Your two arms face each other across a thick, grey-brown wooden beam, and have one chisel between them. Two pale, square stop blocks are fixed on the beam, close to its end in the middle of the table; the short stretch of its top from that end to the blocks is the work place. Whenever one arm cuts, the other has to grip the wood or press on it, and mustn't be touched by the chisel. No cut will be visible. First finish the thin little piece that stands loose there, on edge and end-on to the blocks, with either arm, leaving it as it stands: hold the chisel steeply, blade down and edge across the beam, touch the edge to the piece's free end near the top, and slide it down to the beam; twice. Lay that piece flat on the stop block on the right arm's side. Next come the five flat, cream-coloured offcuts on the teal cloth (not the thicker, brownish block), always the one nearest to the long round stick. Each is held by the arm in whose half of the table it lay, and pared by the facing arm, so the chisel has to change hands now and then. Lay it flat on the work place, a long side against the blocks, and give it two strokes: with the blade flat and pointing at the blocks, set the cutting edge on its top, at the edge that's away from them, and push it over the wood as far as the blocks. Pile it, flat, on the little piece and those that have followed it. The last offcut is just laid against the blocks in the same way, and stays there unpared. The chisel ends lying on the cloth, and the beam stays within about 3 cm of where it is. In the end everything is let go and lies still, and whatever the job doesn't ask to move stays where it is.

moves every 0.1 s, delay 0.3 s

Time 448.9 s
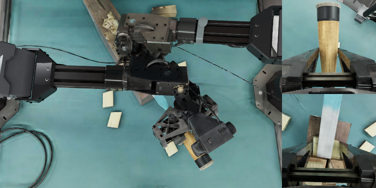C579 R507672292521594474423499436046 L534660249522584450414492450032

R501501503
R501501503 L499499501
R500501503
R500501503 L500498502
R501501503 L498494495500502499490
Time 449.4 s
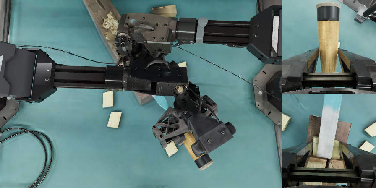C579 R507672292521594474423499436046 L534660249522584450414492450032

R501501503 L496489488500505499490
R501501503 L491486475500510498490
R501501503 L488485464499515496490
R501501503 L496486460500512492490
R501501503 L505484460501507489490
R503491499 L511485467502503488490
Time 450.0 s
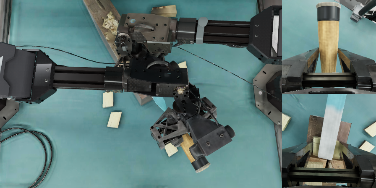C579 R507672292521594474423499436046 L532659247518584449412491454032

R506481494 L512486473502501489490
R506468495 L509488482502500492490
R504454494 L505491488501501494490
R497459504 L502492491500502496490
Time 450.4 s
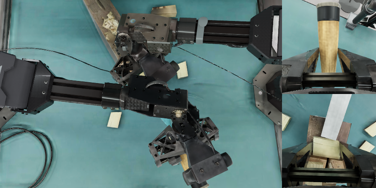C579 R507672292521594474423500437046 L532658237521584449408499460032

R491469513499499503490 L502492492499502497490
R493481510 L501493492499502497490
R493491509 L501493492499502497490
R492495506 L501494492499502497490
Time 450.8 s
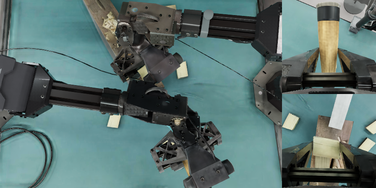C579 R508663296522594474421502438046 L534657235524584451409502459032

R492496505498497501490 L500494495
R494496502 L500495496
R495499497 L500495498
R495501493 L500496501
